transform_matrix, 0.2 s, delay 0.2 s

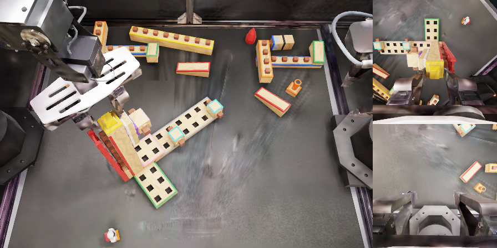R -3 -278 291, -1 32 -95, 100 1 0, 54. L -45 136 285, -1 -2 -100, -62 78 -1, 30. Camera -254 2 729, 41 0 -91, 1 -100 0
right matrix: -0.009 1.000 -0.006 -0.003 0.949 0.010 0.316 -0.278 0.316 -0.003 -0.949 0.291; gripper: 0.054
left matrix: -0.781 -0.625 -0.005 -0.045 -0.625 0.781 -0.015 0.136 0.014 -0.009 -1.000 0.285; gripper: 0.030

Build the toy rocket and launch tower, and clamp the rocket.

right matrix: -0.085 0.987 -0.139 -0.008 0.925 0.130 0.358 -0.208 0.371 -0.099 -0.923 0.282
left matrix: -0.781 -0.625 -0.005 -0.046 -0.625 0.781 -0.015 0.136 0.014 -0.009 -1.000 0.286; gripper: 0.049
